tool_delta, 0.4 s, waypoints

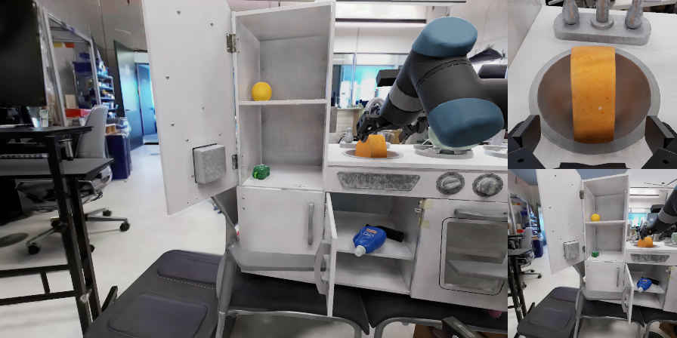R 329 93 637, 11 64 76, 99 0 -14, 85. Camera 415, -1 25 97, 100 3 0

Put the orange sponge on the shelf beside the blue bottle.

R499500557501517499500
